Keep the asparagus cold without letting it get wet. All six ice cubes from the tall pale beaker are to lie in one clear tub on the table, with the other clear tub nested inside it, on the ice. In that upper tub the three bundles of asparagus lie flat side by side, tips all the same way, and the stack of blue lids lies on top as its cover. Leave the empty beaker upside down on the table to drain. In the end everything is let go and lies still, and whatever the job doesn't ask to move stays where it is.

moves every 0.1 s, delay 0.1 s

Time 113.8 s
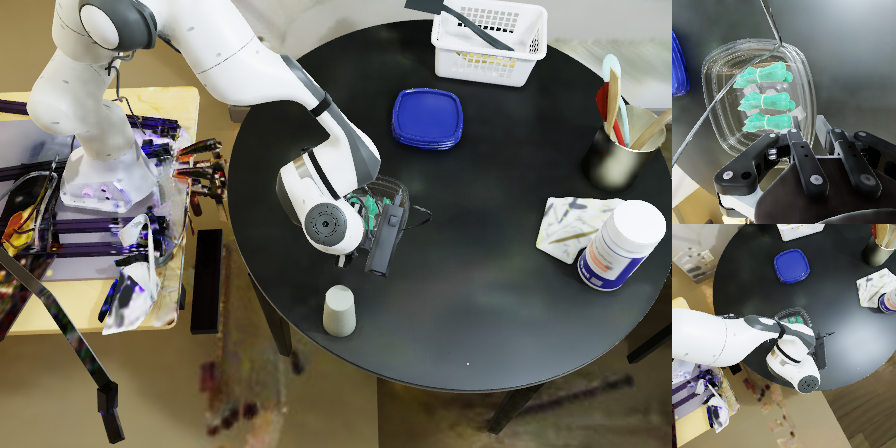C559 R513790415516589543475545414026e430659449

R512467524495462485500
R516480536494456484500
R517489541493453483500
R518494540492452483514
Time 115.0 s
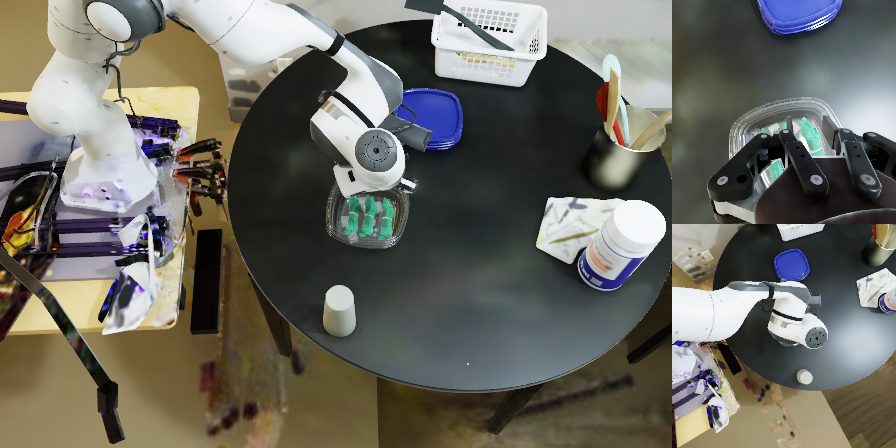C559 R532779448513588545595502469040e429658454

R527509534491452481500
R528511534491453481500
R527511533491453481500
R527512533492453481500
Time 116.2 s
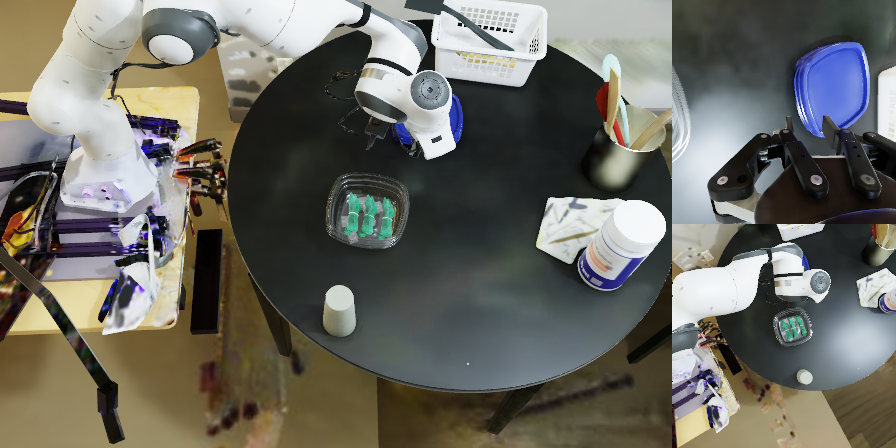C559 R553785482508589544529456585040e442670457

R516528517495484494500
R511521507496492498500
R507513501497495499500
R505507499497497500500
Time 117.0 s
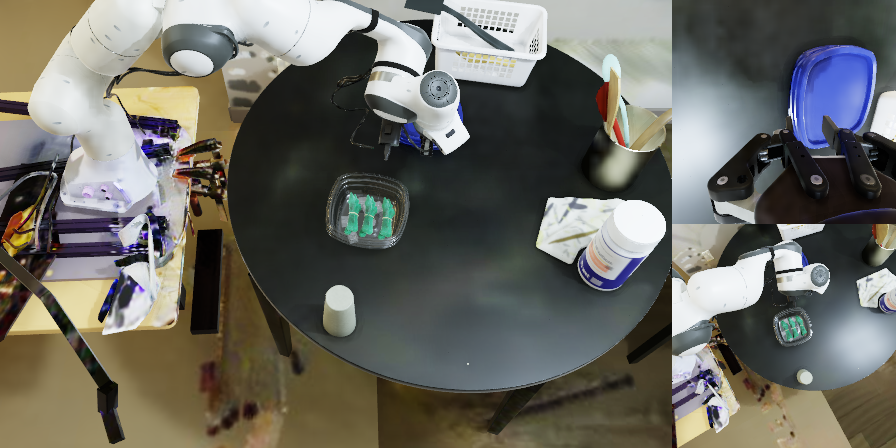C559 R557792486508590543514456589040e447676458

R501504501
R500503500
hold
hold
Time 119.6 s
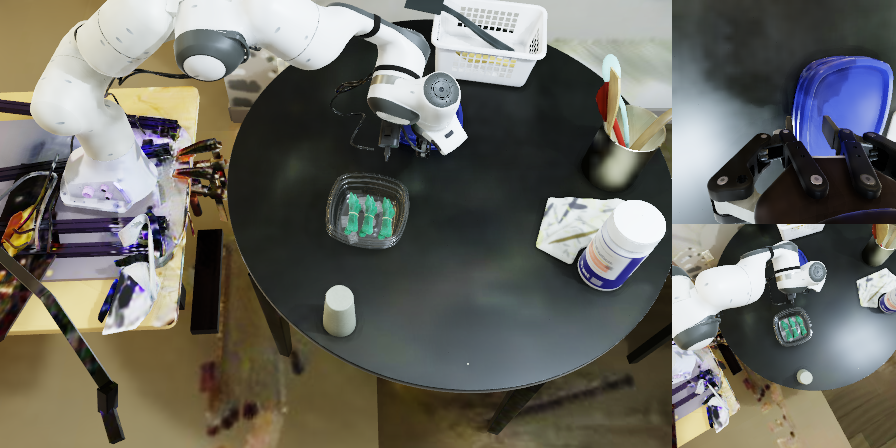C559 R555802492502591541513459590040e450681460

R513508501501499496500
R512505501501499496500
R511505501501498496500
R510507501501498497500
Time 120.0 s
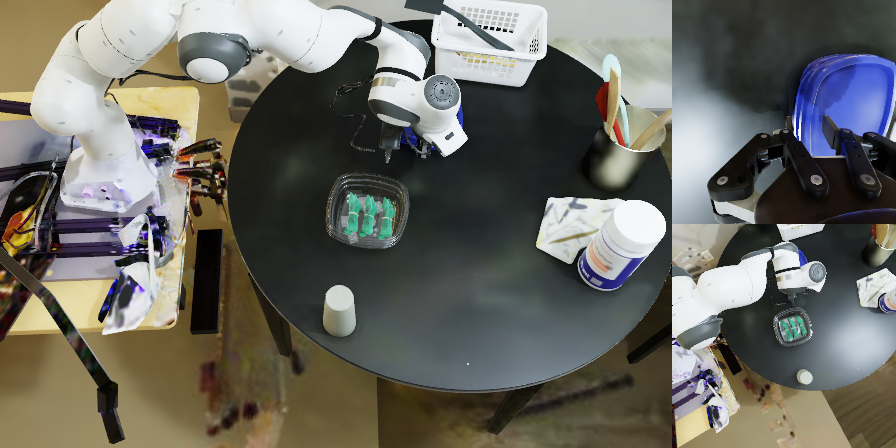C559 R556802491503591541513459590040e451683461

R508507501501499497460
R506506502501499498460
R504503502501500498463
R502500502500500499473
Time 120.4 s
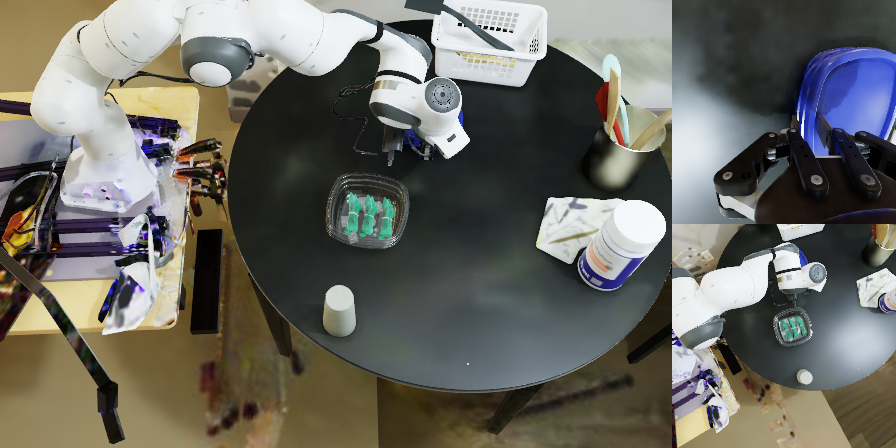C559 R558803492505591542510458590019e452684460

R499502499500500500481
R498503499500500500483
R498503499500500500483
R498503499500500500483
R498503499
R498503499
R498494499
R498486499
R497465499
R497445499
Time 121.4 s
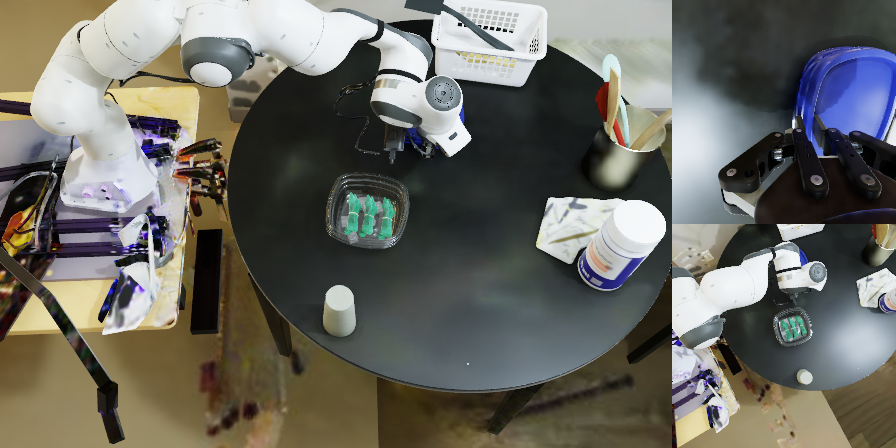C559 R558803492505591542510458590017e451683460

R492427491
R484417484
R470427465500502504490
R458443450500503504490
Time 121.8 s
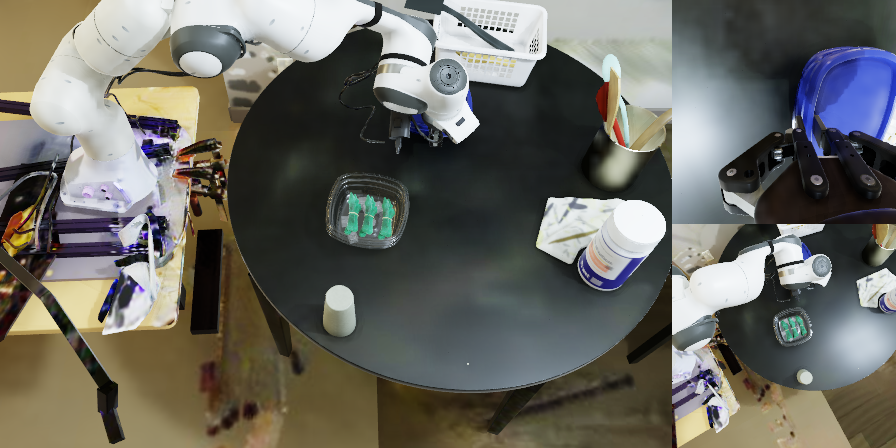C559 R561785488508591542508458590017e446676459

R448462439500504505490
R443473435501503504490
R441479435501502504490
R441479437502502503490
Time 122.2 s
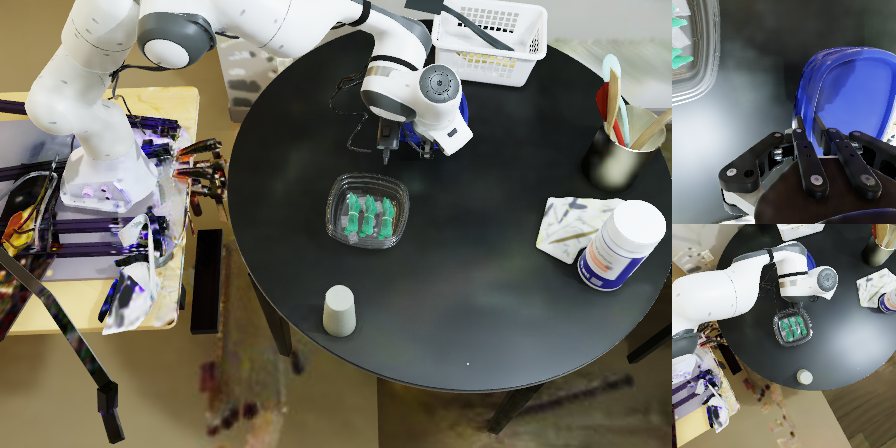C559 R551778468508591540512459590017e438667453

R442480439502502502490
R443479441502502502490
R444481442502502502490
R445482442502503502490
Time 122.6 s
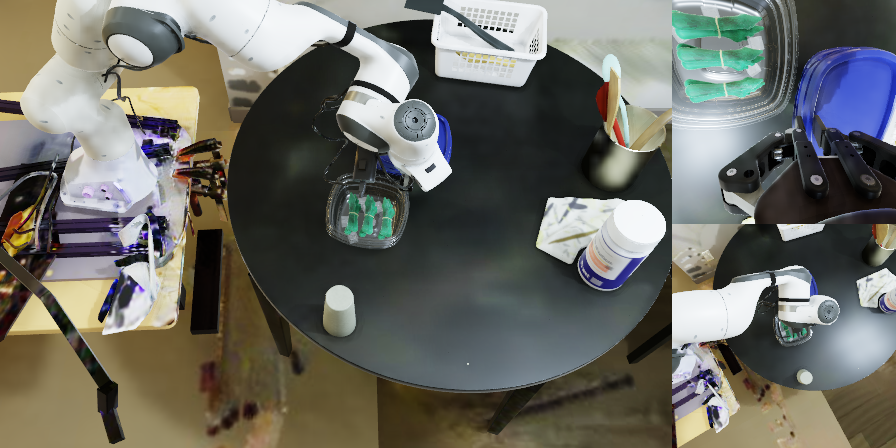C559 R538777446507591540514459590017e431661448

R446484443502503501490
R447485443502503501490
R450486447503502501490
R453487451503502501490
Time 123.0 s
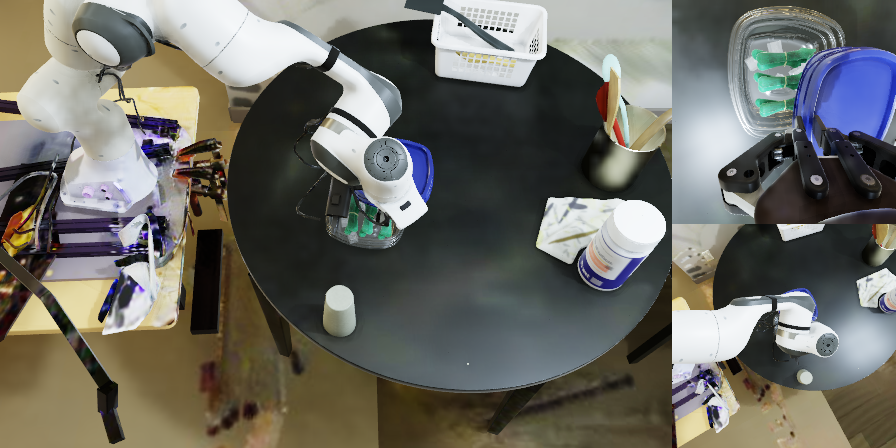C559 R526777426508592539516460590017e426658443

R463486466503502500490
R471486478503502500490
R480485495503501500490
R486484505503501501490
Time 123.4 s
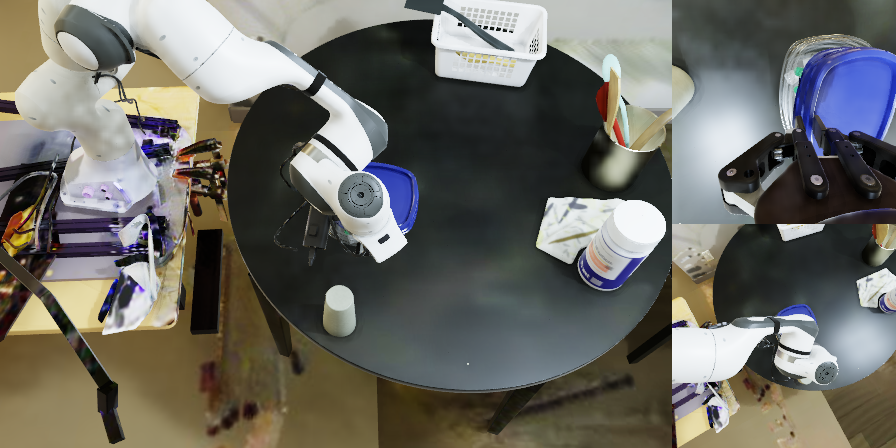C559 R519778413508592539517460590017e423657440

R488484510503501501490
R489484510503501500490
R490484509
R490484509
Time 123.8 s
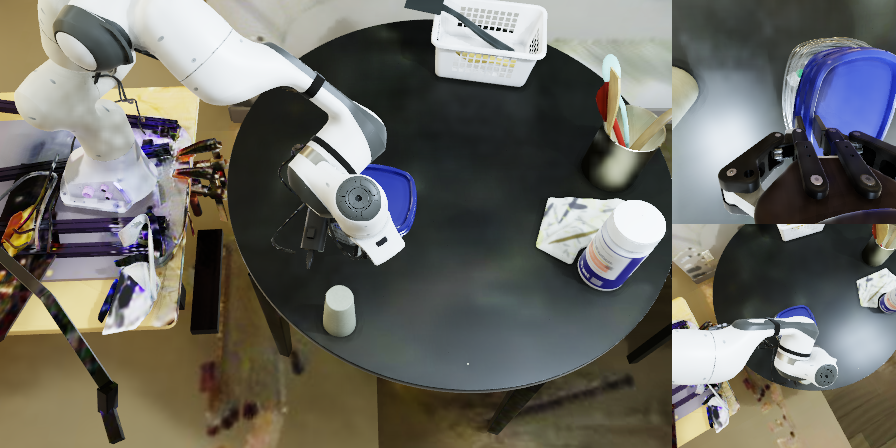C559 R518777414508591540518460590017e422657440

R490485507
R492489504
R495494502
R498499500
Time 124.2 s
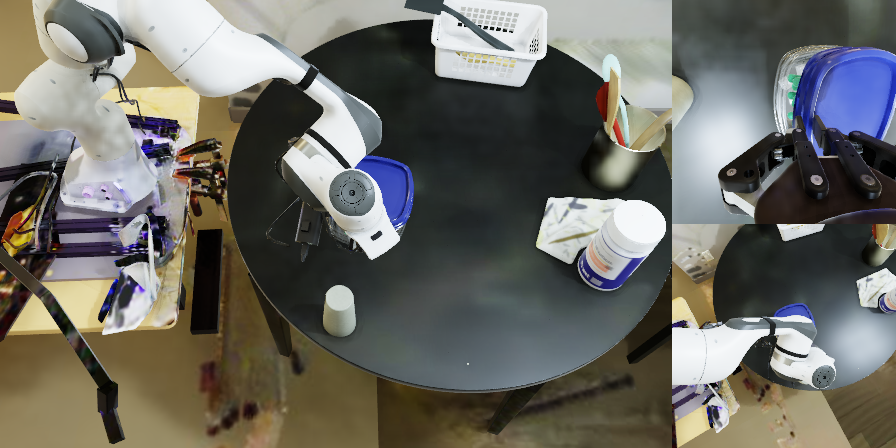C559 R516773416509591541518458589017e420655442

R500503500
R502504500
R503504499
R504503499
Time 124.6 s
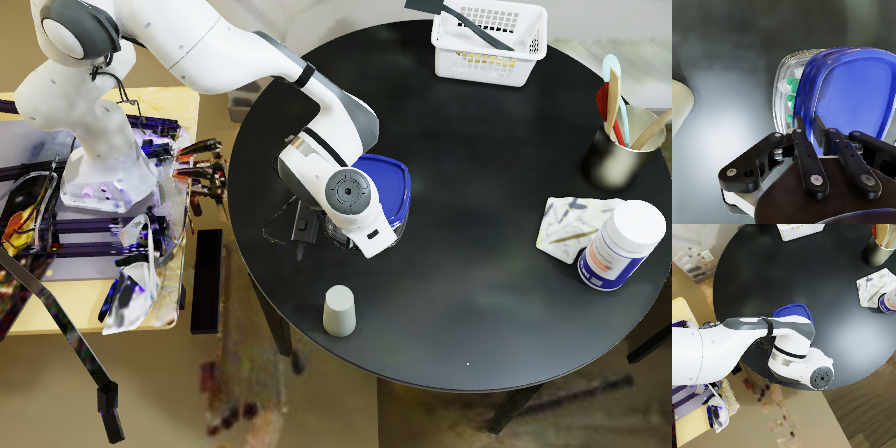C559 R515773416509591541518458589017e419654442

R504502499
R504502498
R504502498
R504502498
R504502498
R504501498
R504501498
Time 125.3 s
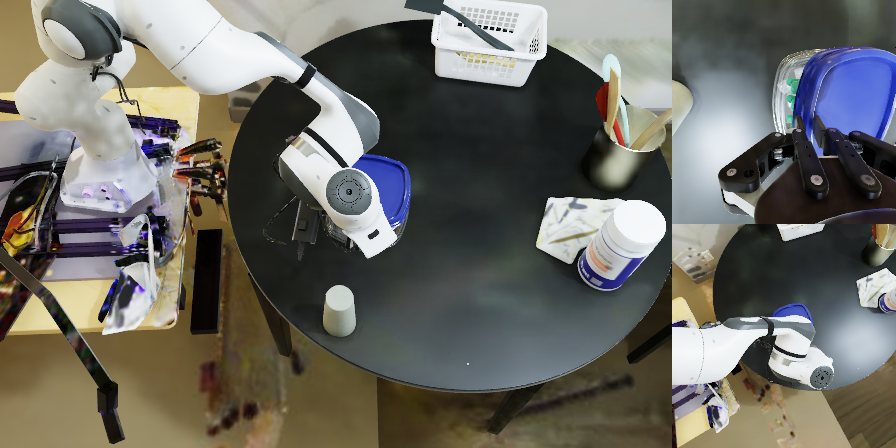C559 R515774416508591542518458589017e420654442

R503500498
R502500499
hold
hold
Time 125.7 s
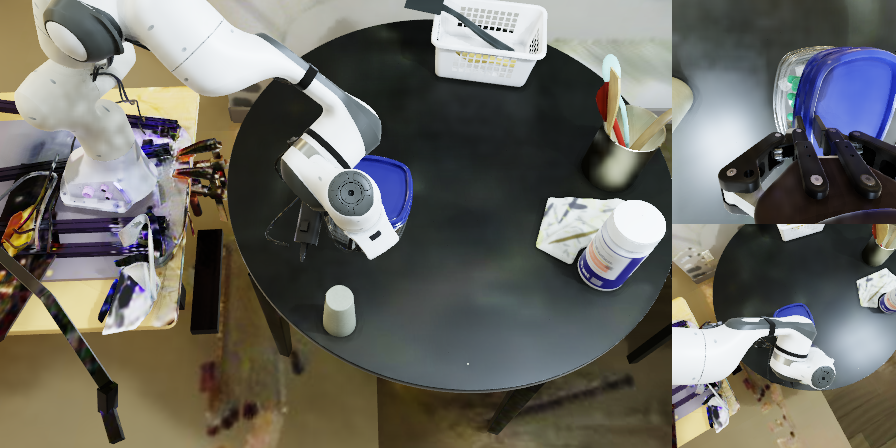C559 R516774416509591541518458589017e420655442

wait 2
R499506500
R498512501500499501490
R497521501
R497527501
R498525500
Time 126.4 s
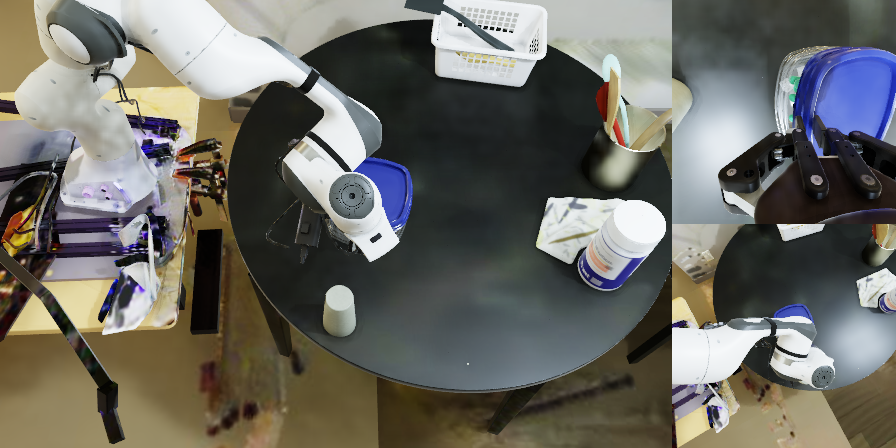C559 R516777416508591541518458589017e421656441

R498520501
R498511501
R499504501
hold
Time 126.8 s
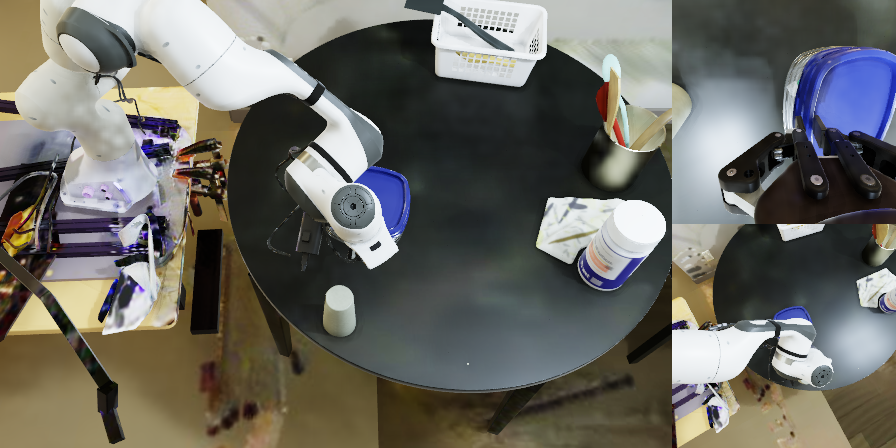C559 R516783415507591541518458589017e424658439

R499499501
R499499501
R499498501
R499499502500499499514
R499499502500499500511
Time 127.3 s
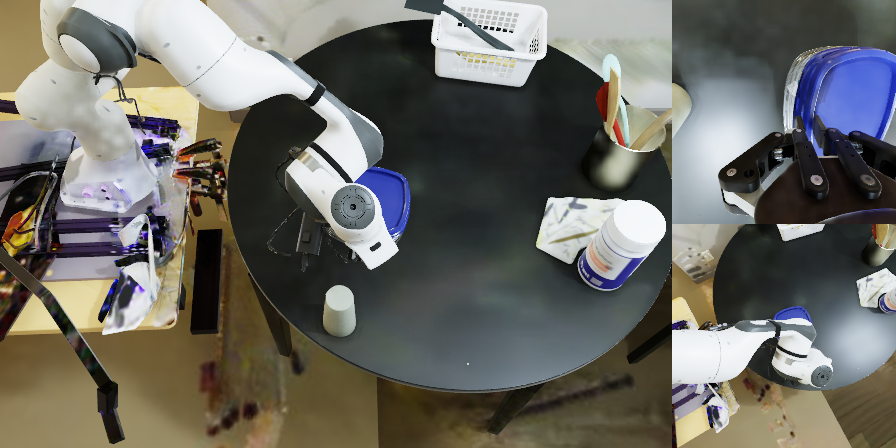C559 R516783415507591541518458589017e424658439

R499499501500500500511
R498499501
R498491498
R497484494
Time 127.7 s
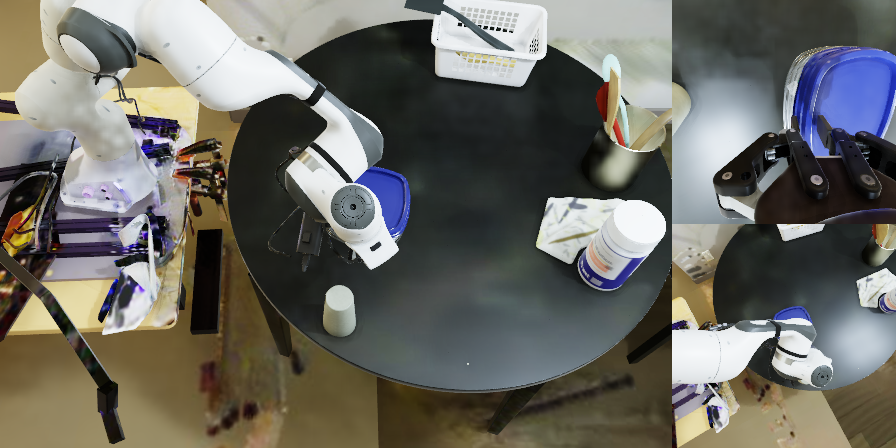C559 R516783415507591541517458589028e423658440

R496462487
R494443481
R492426481
R491417483
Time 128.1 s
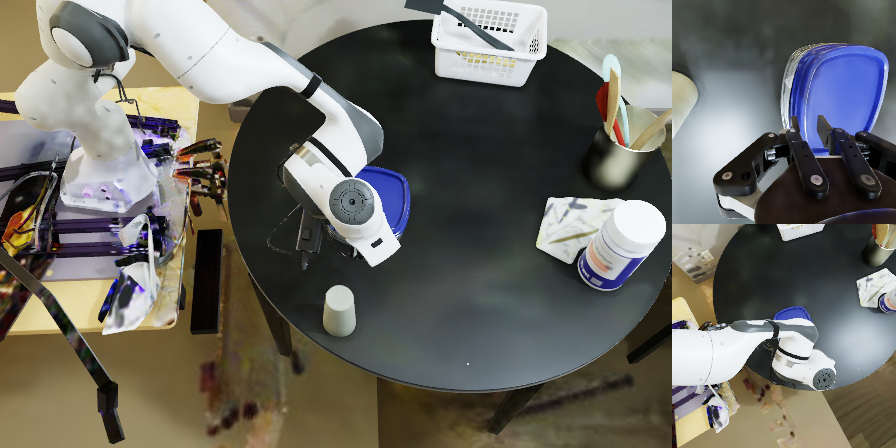C559 R517771412510590541516457589028e420655441

R490431487500500503540
R489449491499500504540
R490474494499501505540
R490491496499501506540
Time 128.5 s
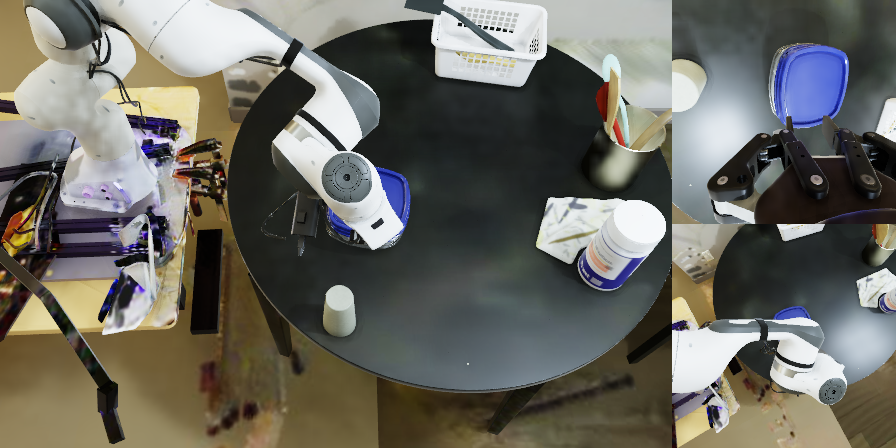C559 R517752410512590542514457589049e415651444

R491501496499501506539
R491503495499501506530
R492502495500502506521
R492502495500502506512
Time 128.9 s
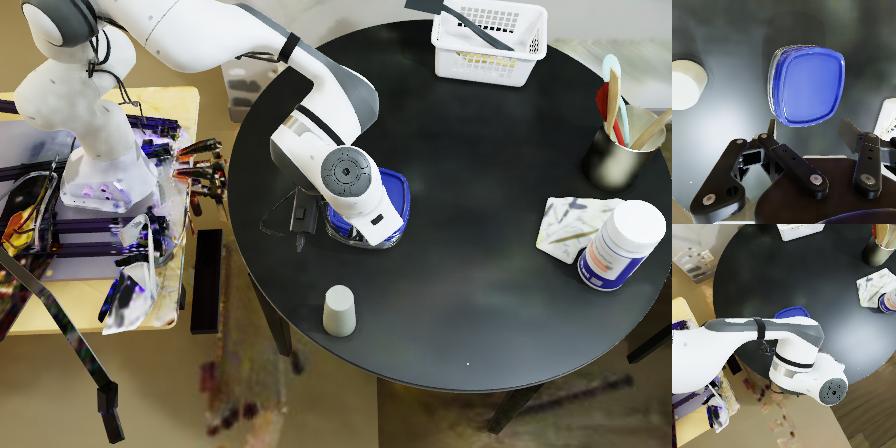C559 R516752410510590542514457589084e414651444

R495501495500501504500
R498501496
R501501497
R502501499
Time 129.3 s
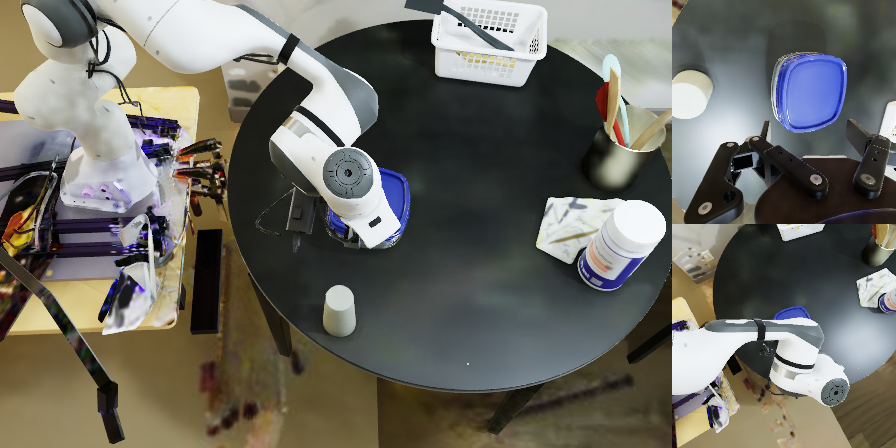C559 R514752408507591541517458589087e414651444

R502500500
hold
hold
hold
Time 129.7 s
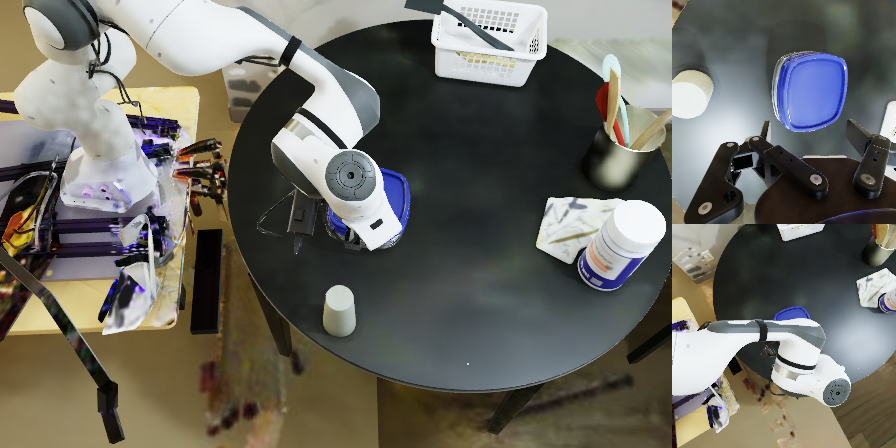C559 R514752408507591542517458589087e415651443

hold
hold
hold
hold
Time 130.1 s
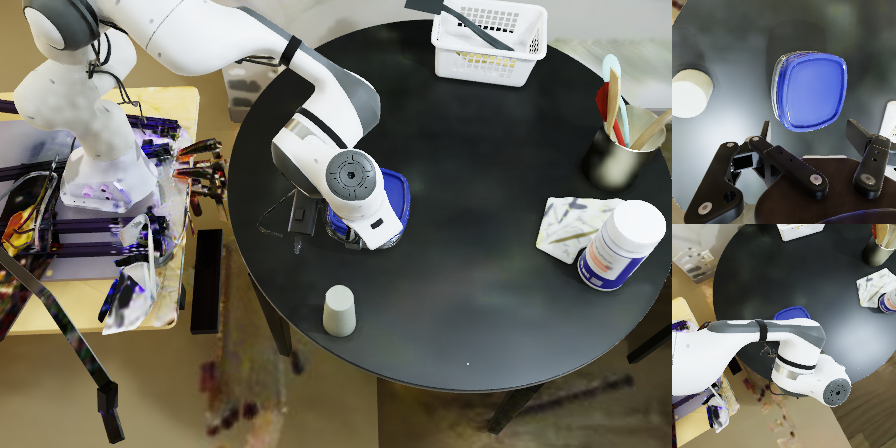C559 R514752408507591542517458589087e415651443

hold
hold
hold
hold
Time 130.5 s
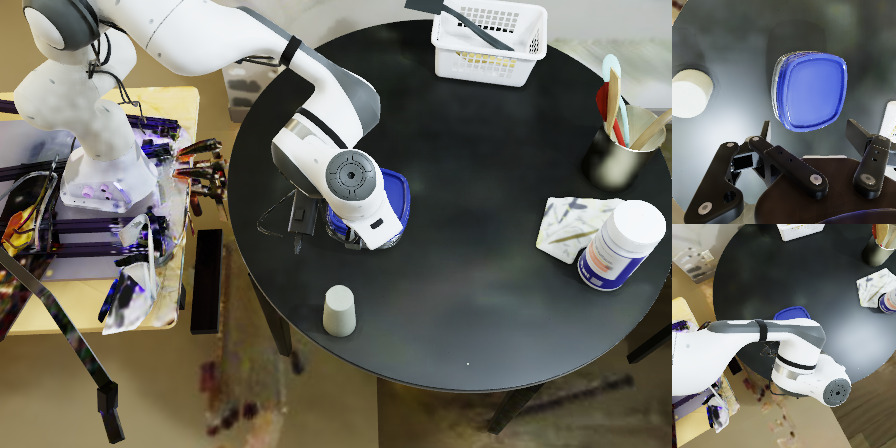C559 R514752408507591542517458589087e415651443

hold
hold
hold
hold
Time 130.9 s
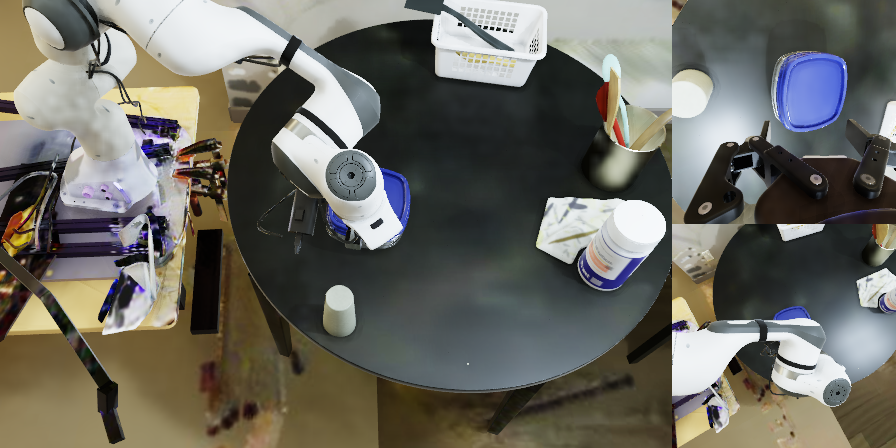C559 R514752408507591542517458589087e415651443

done
